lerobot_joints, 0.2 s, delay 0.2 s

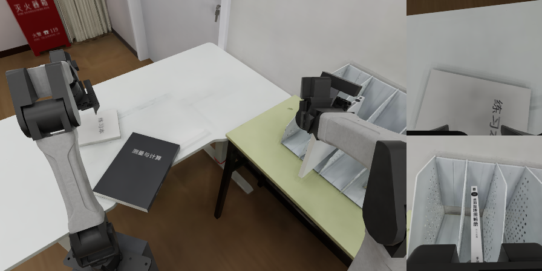R joints 17 106 74 -6 48 23, 479 -225 182, 73 -56 -41, -56 -82 11, 12. L joints 38 128 99 -32 -2 -6, 401 565 68, 37 33 -87, 70 -71 3, 74. Camera -119 -4 716, 64 17 -75, 27 -96 2
{"right_j1.pos": 16.9, "right_j2.pos": 105.7, "right_j3.pos": 74.2, "right_j4.pos": -6.0, "right_j5.pos": 47.8, "right_j6.pos": 22.7, "right_grip.pos": 17, "left_j1.pos": 37.9, "left_j2.pos": 127.8, "left_j3.pos": 99.3, "left_j4.pos": -31.6, "left_j5.pos": -1.9, "left_j6.pos": -6.4, "left_grip.pos": 100}

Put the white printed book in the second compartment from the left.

{"right_j1.pos": 12.3, "right_j2.pos": 115.4, "right_j3.pos": 85.1, "right_j4.pos": -3.3, "right_j5.pos": 46.9, "right_j6.pos": 16.8, "right_grip.pos": 0, "left_j1.pos": 39.4, "left_j2.pos": 135.1, "left_j3.pos": 107.0, "left_j4.pos": -26.4, "left_j5.pos": 3.0, "left_j6.pos": 4.9, "left_grip.pos": 100}
